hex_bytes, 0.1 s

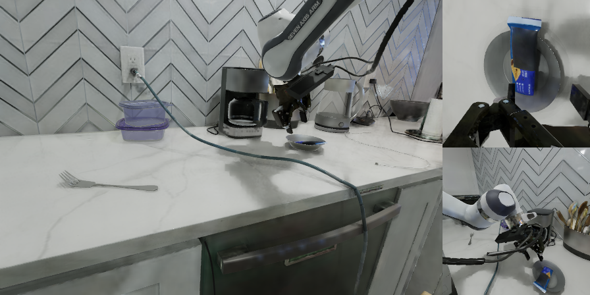R 257 168 778, 41 87 26, -75 49 -45, 64. Camera 251, 2 31 95, 100 -6 0

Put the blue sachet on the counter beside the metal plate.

80379080F70482882E448
